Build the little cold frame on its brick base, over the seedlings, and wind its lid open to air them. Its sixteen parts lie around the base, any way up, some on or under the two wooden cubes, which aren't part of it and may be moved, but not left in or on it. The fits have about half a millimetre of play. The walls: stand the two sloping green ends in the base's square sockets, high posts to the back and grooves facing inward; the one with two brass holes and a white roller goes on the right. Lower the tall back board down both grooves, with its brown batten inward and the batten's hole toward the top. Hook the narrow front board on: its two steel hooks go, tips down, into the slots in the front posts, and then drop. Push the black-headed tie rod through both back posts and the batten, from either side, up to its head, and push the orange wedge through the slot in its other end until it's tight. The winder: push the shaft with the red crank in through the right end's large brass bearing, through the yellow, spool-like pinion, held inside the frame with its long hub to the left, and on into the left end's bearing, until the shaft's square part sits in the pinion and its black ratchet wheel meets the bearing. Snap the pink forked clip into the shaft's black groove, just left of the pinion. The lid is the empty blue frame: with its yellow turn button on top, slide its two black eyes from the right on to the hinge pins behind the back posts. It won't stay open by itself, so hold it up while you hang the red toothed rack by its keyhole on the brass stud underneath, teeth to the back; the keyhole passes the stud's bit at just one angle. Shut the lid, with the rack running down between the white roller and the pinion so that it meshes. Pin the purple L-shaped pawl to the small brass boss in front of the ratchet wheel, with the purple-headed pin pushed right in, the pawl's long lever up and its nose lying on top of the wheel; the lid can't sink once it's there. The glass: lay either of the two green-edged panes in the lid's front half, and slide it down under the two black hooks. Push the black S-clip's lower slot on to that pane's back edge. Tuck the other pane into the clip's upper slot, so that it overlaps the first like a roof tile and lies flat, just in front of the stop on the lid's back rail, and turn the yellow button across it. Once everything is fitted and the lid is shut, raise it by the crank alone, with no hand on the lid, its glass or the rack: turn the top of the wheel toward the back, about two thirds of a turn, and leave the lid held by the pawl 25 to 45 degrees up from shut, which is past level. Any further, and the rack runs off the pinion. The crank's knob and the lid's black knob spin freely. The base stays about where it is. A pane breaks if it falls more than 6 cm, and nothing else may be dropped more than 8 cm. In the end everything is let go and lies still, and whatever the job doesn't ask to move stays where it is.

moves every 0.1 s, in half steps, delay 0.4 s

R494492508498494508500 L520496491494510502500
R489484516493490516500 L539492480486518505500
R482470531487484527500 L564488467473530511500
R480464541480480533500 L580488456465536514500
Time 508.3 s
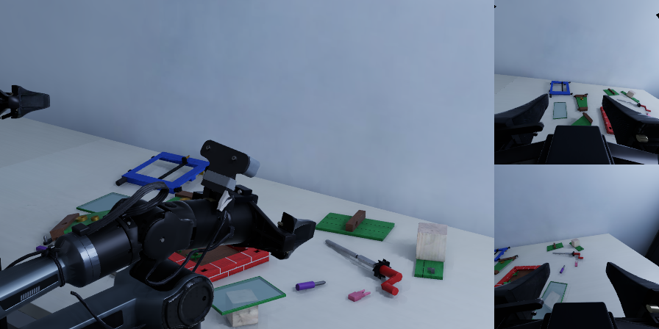C517 R514590490569517570570510429100 L403577593574513566568486428100

R475458555476476539500 L587496448457536524500
R473458565472476543500 L585504446452534532500
R470464579466478542500 L572514455452524542500
R468468589462480542500 L560520463454514550500
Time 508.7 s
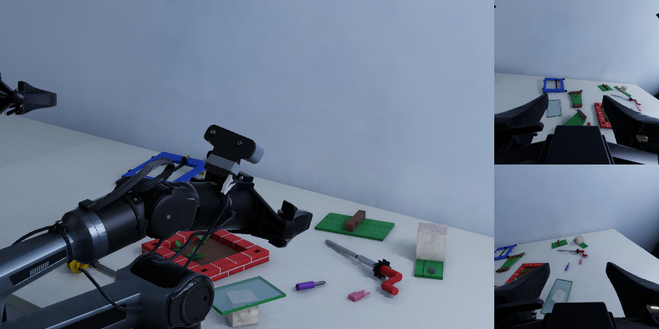C517 R512586493562527573573514433100 L410576590579521557561483422100

R470478593458486534500 L545524478459502552500
R469486595457488528500 L537524488467494555500
R464498590459492522500 L526520501476486551500
R462506586461494518500 L520516509484480547500
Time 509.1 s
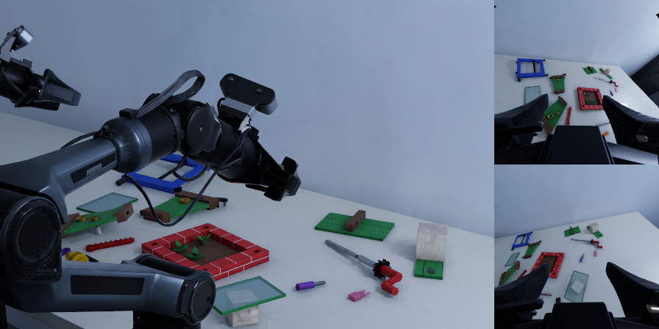C517 R507579505541551575578522442100 L423576582582547534550471418100

R465510570467496512500 L511510515490478538500
R469512557472498507500 L509506514497478530500
R482512531480500503500 L506502510499486518500
R493504512490500500500 L504502504500494510500
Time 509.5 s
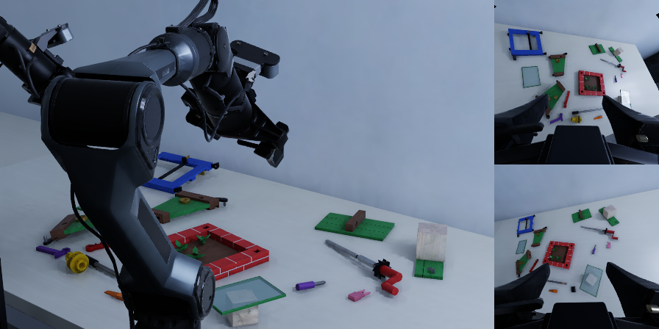C517 R502576522525573564579523443100 L429579580563574524561473425100

hold
R504502500
R504502500 L504500500
R504502500 L504500500
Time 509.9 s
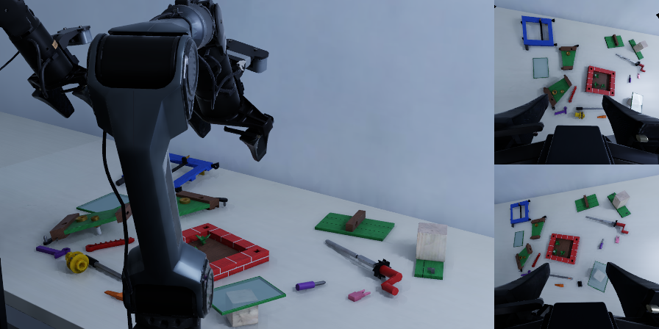C517 R496578531520582553579519441100 L430580582548583528572481433100

R504502500
hold
hold
hold
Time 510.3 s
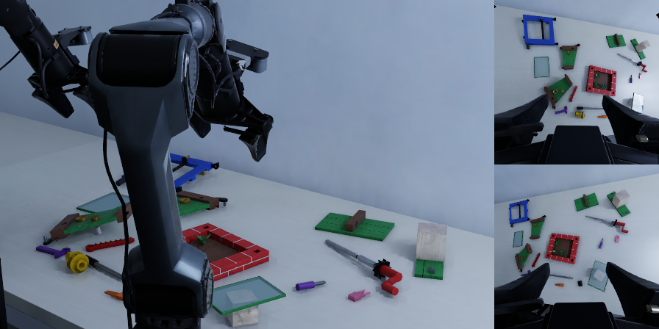C517 R497578531520583552579518441100 L430580582547584528573481434100

hold
L510504508500498502500
L521508515
L542522534500496506500
L558532549500494506500
L579546570502492508500
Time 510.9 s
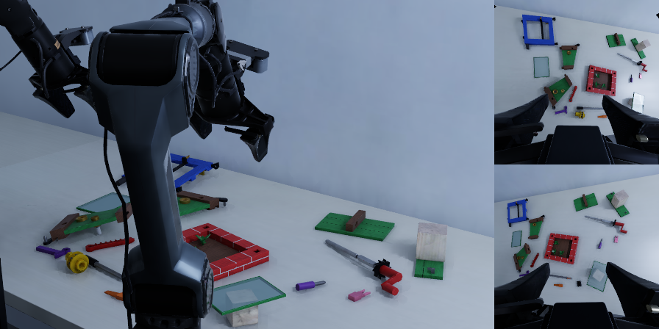C517 R497578531521583552579517441100 L430580582547584527572482433100

L590558582502490508500
L592572588502490508500
L588582592500490508500
L578594590500490508500
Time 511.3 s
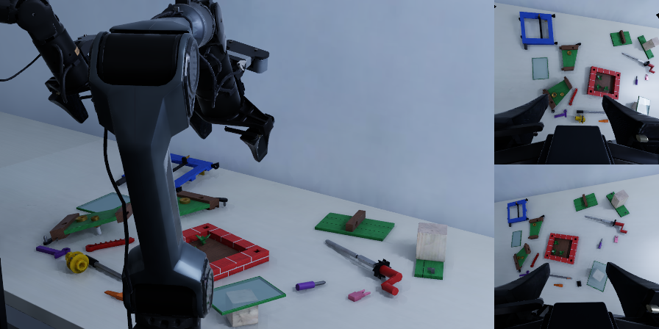C517 R497578531521583552579517441100 L437585586541587527574485435100

L570600589500490508500
L558606587500490508500
L550608584498490506500
L538600576498492504500
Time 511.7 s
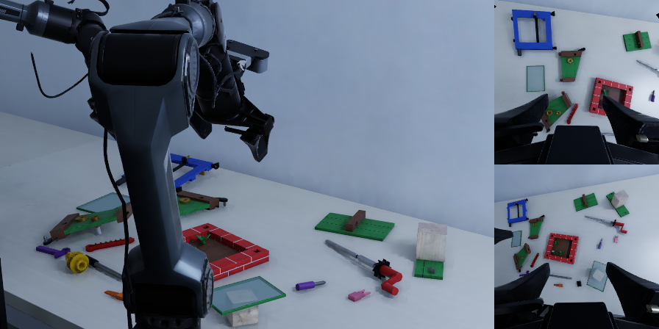C517 R497578531521583552579517441100 L451598600532590528578491439100

L531588566500494504500
L522562549
L516542537500496500500
L511518525
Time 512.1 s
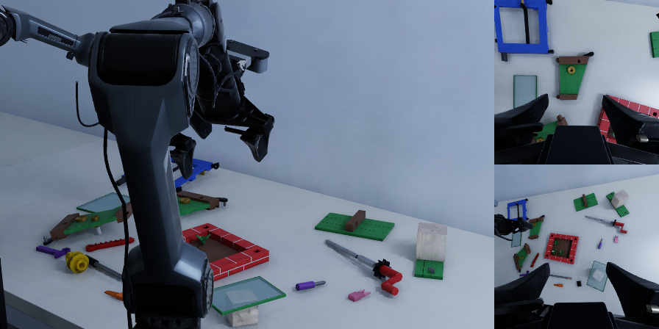C517 R497578531521583552579517441100 L460618612524593528582496442100

L505502516
L502496510
L502494508
L502494508
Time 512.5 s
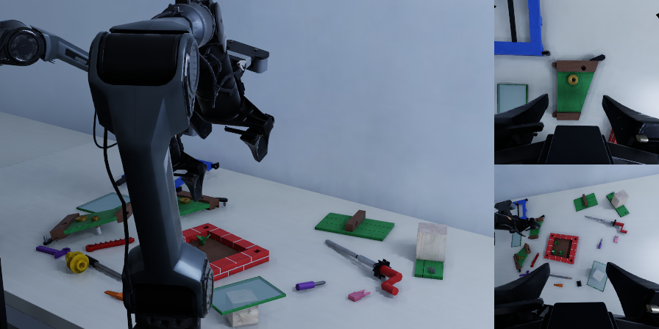C517 R497578531521583552579517441100 L463630619520594527583498444100

L502494508
L502494506
L502494504
L502496500
L502496500
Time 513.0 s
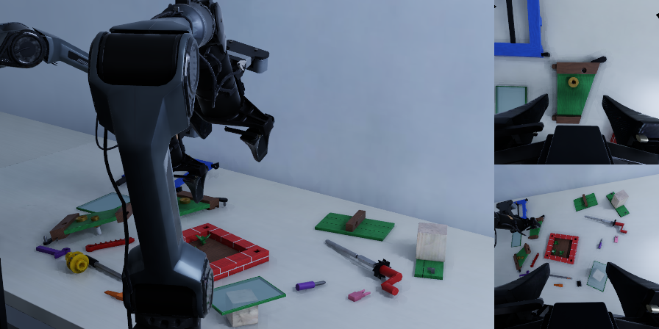C517 R497578531521583552579517441100 L463630620520594527583498444100

hold
hold
hold
L502506502
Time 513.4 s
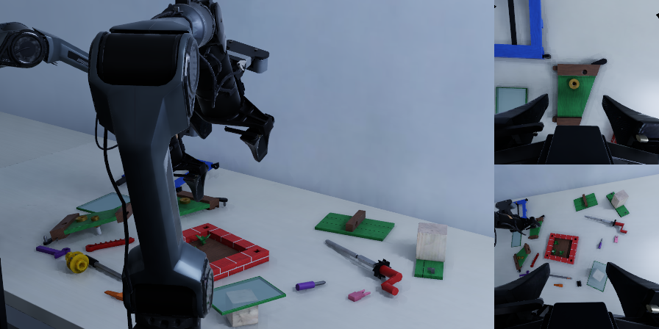C517 R497578531521583552579517441100 L464630621521594528583498445100

L502514506
L505528512
L505544514502500500500
L505550514
L503546512
L502536510
L502526508
L502516506
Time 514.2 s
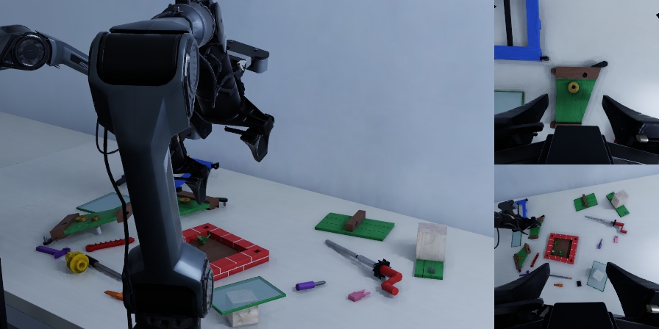C517 R497578531521583552579517441100 L465633622522593528583497445100

L500510504
L498510504
L498510504
L498510504
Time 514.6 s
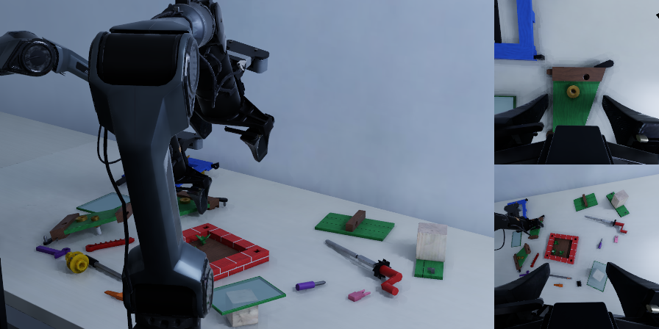C517 R497578531521583552579517441100 L465638623522593528583497445100

L498508502
L498504500
hold
hold
L500500500500500500460
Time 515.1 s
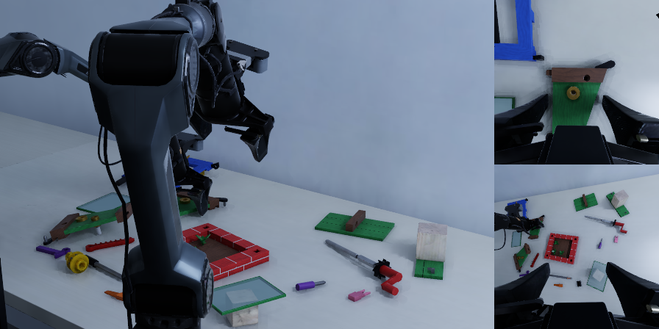C517 R497578531521583552579517441100 L465639624522593529583497445100

L500500500500500500460
L500500500500500500460
L500500500500500500460
L500500500500500500460
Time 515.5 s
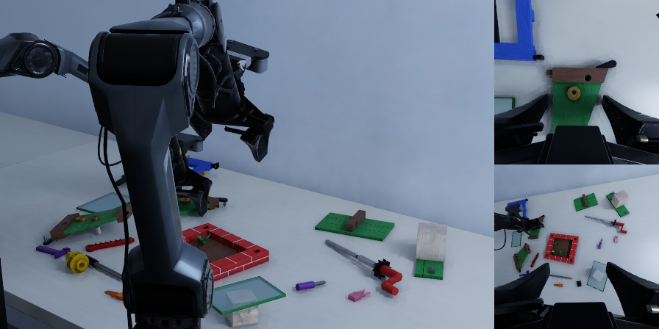C517 R497578531521583552579517441100 L465639624522593529583498445092

L500500500500500500460
R500488506506504502460 L500492500
R499476512512506505460 L498486500
R497456530525514511460 L500468498
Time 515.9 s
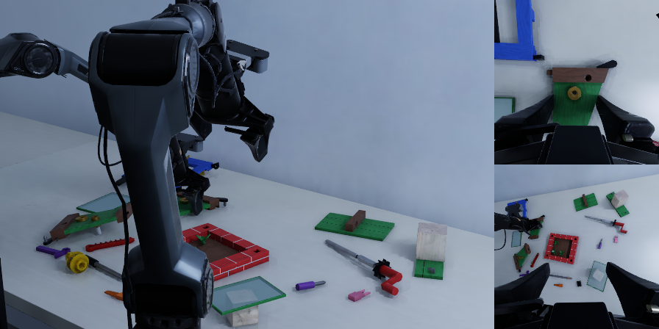C517 R497578531521583552579517441100 L465639624522593529583498445076

R496440546537520520472 L500448496
R493430558547524524485 L513428477494502494490
R493426562549526528500 L528412457489504485490
R494440552541522526500 L554408424477506475490
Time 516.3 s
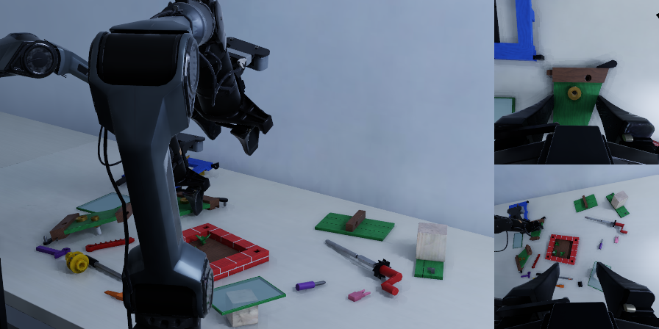C517 R497577532521582553577519440060 L465639624521593529583498445076

R496456542531518522500 L571410397470510467490
R497476528519510515500 L584408372464514460490
R497488516510504508500 L589404360462516456490
R498492510506502504500 L587394358462516454490
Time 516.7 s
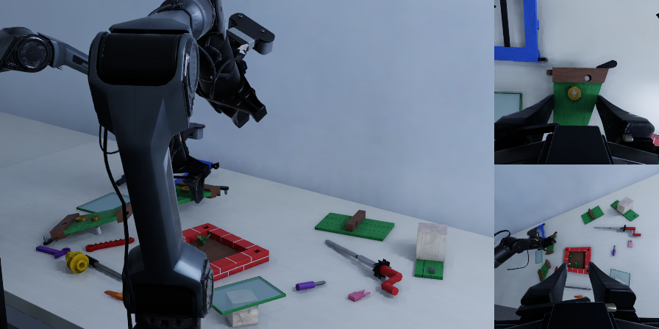C517 R496568540520572567566541437039 L467631621524594526583493445076

R498492506 L583384358462516452490
R498494506 L577374364464516450490
R498494506 L572366367464516450490
R500494504 L564360371464514448490
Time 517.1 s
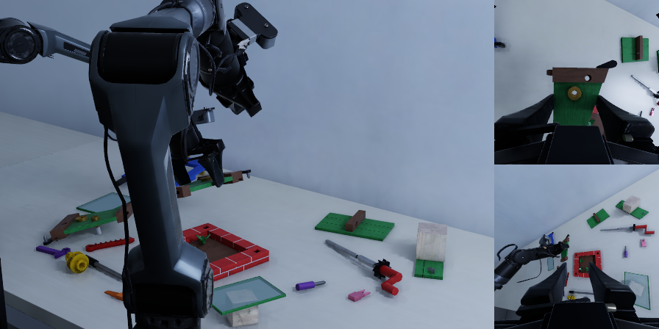C517 R496565543519567572559551437039 L479620603544590506577467445076

R500496504 L558354375464514448490
L547356388468512452490
L537364400472510457490
L524390425480508465490
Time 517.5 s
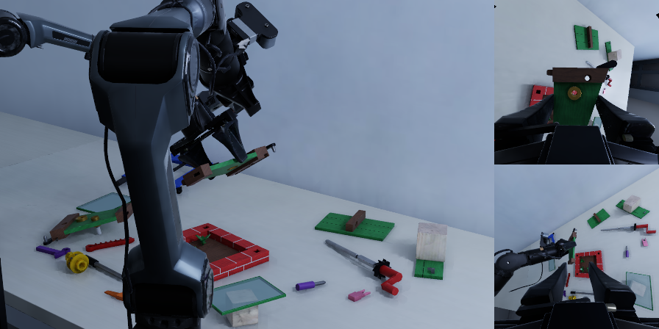C517 R496564544519566572558552437039 L492604582563576485562439451076

L517408445485506471490
L508436468491504482490
L503456482497502488490
L501466488498502490490
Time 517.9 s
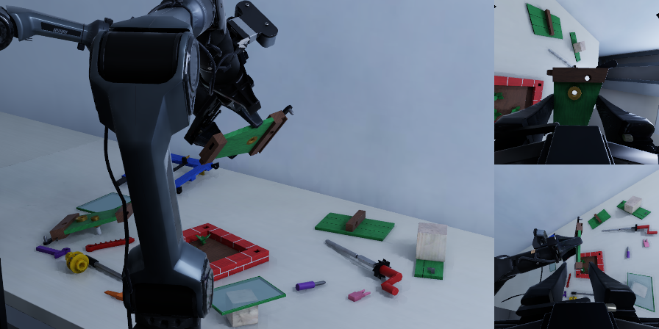C517 R496564544519566573558552438039 L500586565577556470544419461076

L501468488500502490490
L501468488500502492490
L500470490500502492490
L500476490498502494490
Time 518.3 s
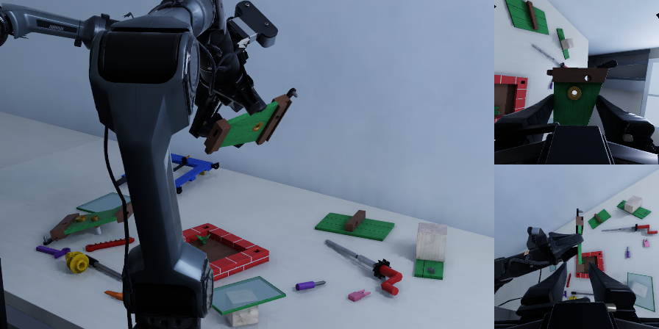C517 R496564544519566573558553438039 L502581561580550467538415464076

L500482494
L500490496
L500496498
hold
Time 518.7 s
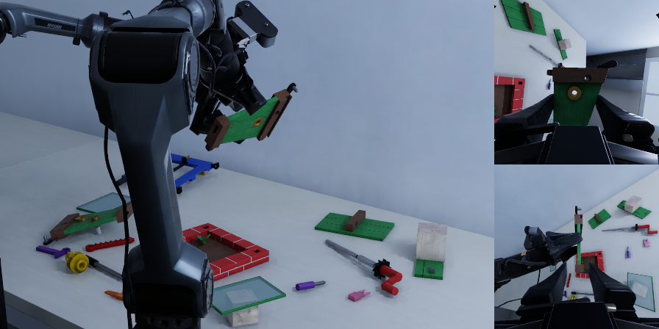C517 R496564544519566573558553438039 L502579561581548467536414464076

hold
hold
R502508506
R503514514
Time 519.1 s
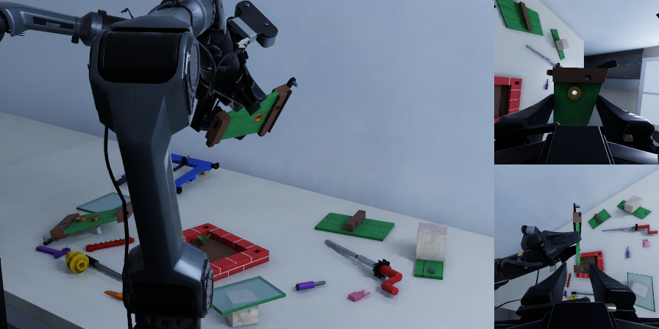C517 R496564544519566573558553438039 L502577560582546466534413464076

R507526526498498502500
R508538534
R508538532
R507534528
R505526518
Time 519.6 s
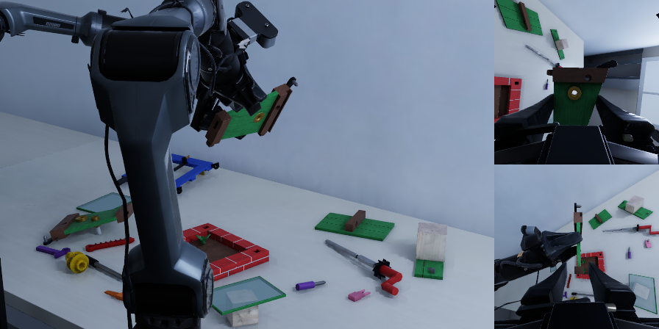C517 R496565546519565573558553438039 L502577560582546466534413464076

R503522512
R502516504
R502512500
R502510498
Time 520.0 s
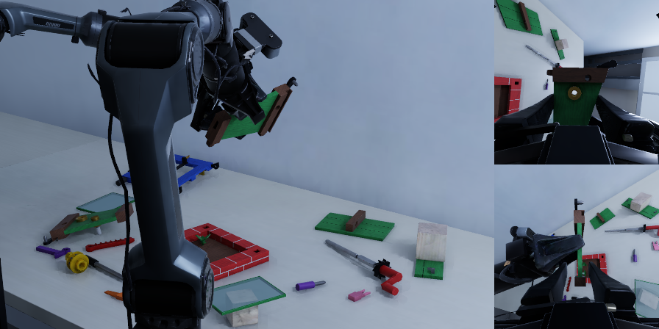C517 R497569551518566573558553438039 L502577560582546466534413464076

R502510496
R500510496
R500510496
R500508496
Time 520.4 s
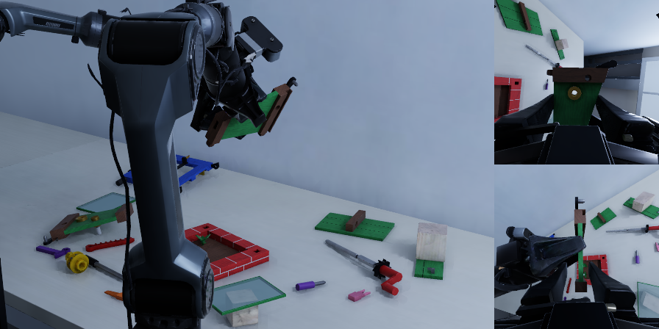C517 R498570553518566573558553438039 L502577560582546466534413464076

R500504498
hold
hold
hold
R500500500500500500461
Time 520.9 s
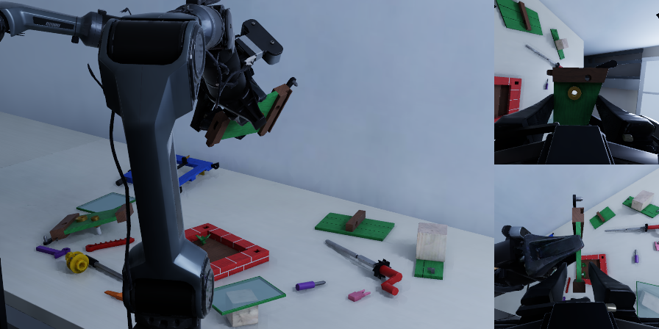C517 R498572552518566573558552438039 L502577560582546466534413464076

R500500500500500500461
R500500500500500500477
R500498500500500500493
R500498500500500500493
R500498500500500500493
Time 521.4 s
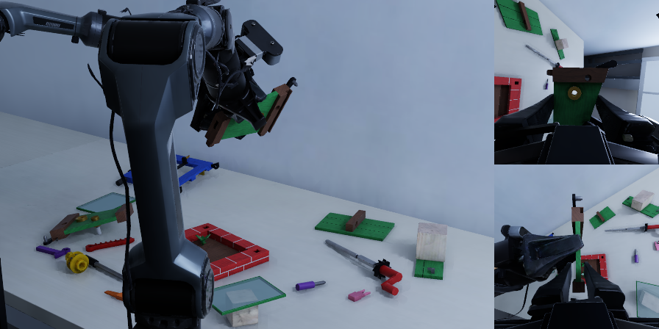C517 R498572552518566573558552438016 L502577560582546466534413464076

L500500500500500500514
L500500500500500500512
L498498502500500500510
L496502502
L486496505
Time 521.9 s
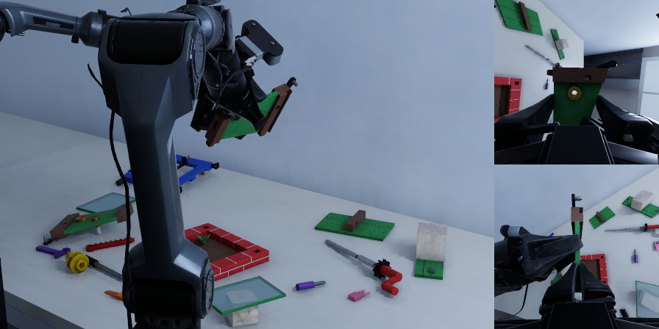C517 R498572552518567572558552438008 L502577560582546466534413464077

L477494511
L461488518502500502500
L451478528504498500500
R496506506498500500493 L434476547514494501500
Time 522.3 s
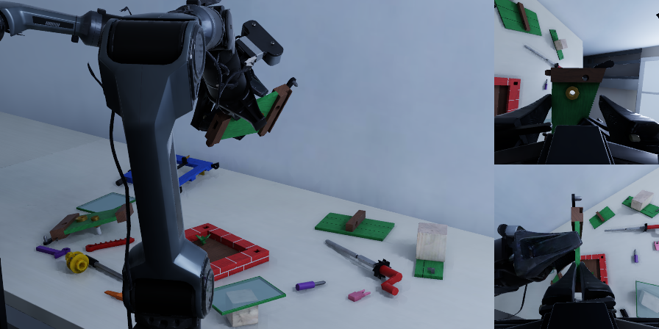C517 R498572552518567572558552438008 L502576560582545466533413464087

R492512510494500500493 L423482564522490503500
R477534525486498497493 L406496586534486508500
R464552536478498493493 L395506603542482510500
R447576554471498485493 L383522611547478512500
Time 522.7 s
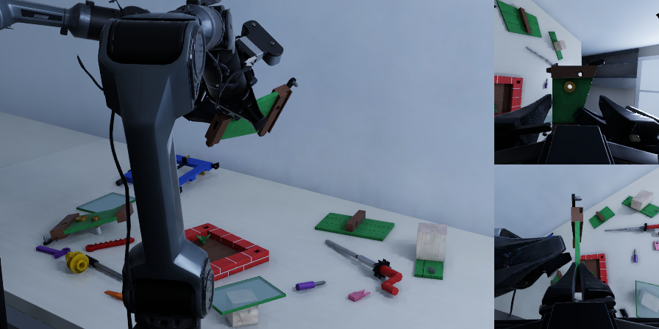C517 R498572552518567572558552437008 L497571562583544466532413463088

R437594561465498480493 L376532612551476514500
R427604565465500472493 L371538610553476519500
R423606562467502468493 L367542606553476521500
R419602556476504463493 L361546597551478524500
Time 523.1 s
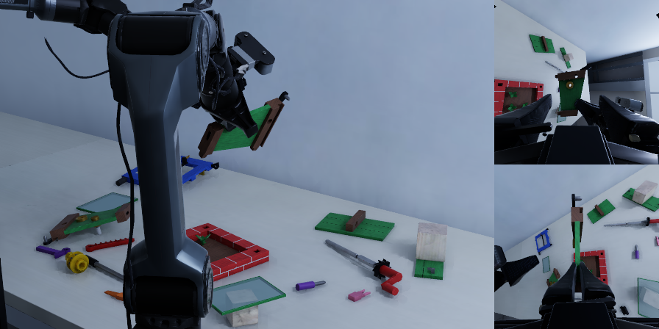C517 R494579556518573566559545433008 L481566574584550480535420451088

R417598552484504459493 L358550589551478526500
R428584541492504462493 L354556579549480530500
R440574533496504464493 L350560573549482532500
R463552522499504472493 L351568563544484536500
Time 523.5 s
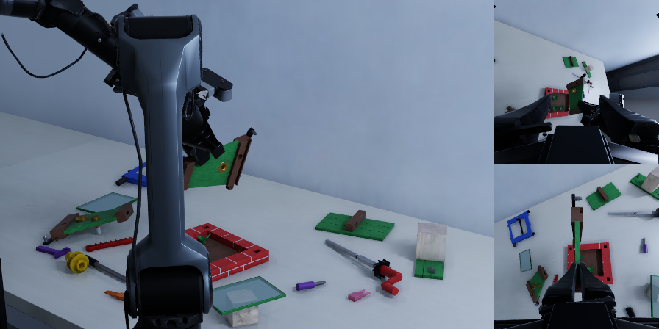C517 R482595566526582551564525427008 L463569588582558501546437438088

R483534513503504480493 L353574553540486538500
R498516506503504488493 L370574542534488536500
R504504502502504492493 L386572535528490533500
R506496502502502494493 L419558524519494527500
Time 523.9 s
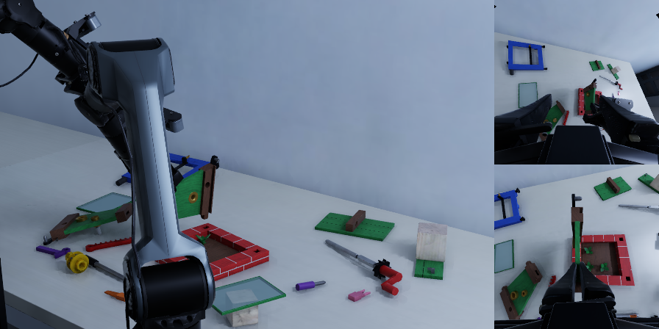C517 R466614574543579544567505426008 L436577601570566527561465429088

R506496500502502494493 L443546519513496521500
R506496498500500494493 L467528512507498512500
R506496498500500494493 L481518511506498506500
R506496498500500494493 L490510510
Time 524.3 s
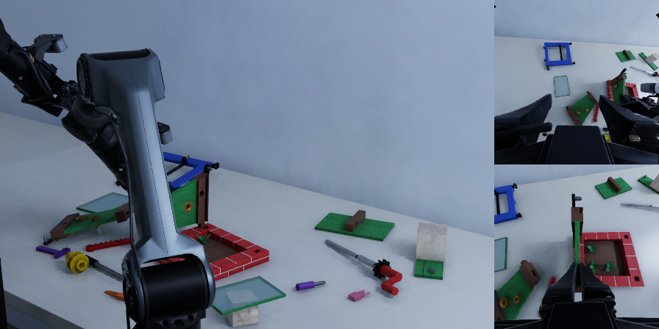C517 R464619575547577544566502425008 L416587606555572542569489428088

R506496498500500494493 L492508508
R506496498 L492508508
R506496498 L492510508
R502498498 L494508506
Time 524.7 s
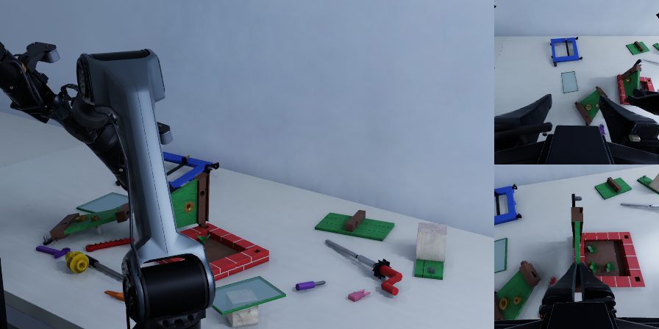C517 R464619575547576544566502425008 L411591607551573545569496428088

L496506504
L498504502
hold
hold
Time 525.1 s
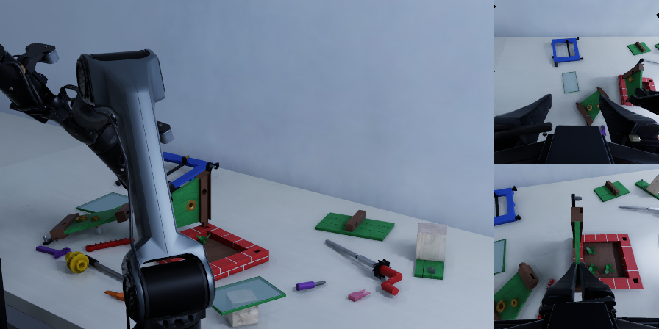C517 R465618575549575544566501425008 L411591608551573546570496429088

hold
R500502498502500496493
R500506496506500492493
R502506496504500494493
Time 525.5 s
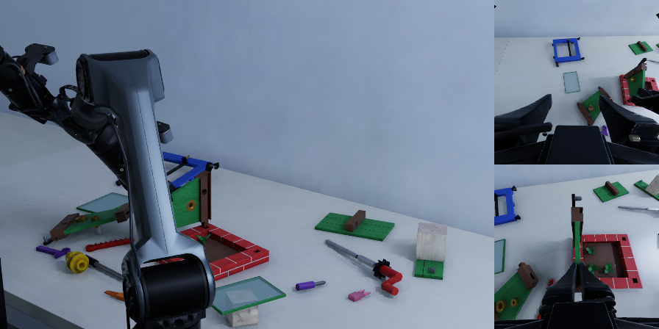C517 R465618575549575544566500425008 L410591608550573546570497429088

R502508496
R502504498
R500504498
R500504498
R502504498
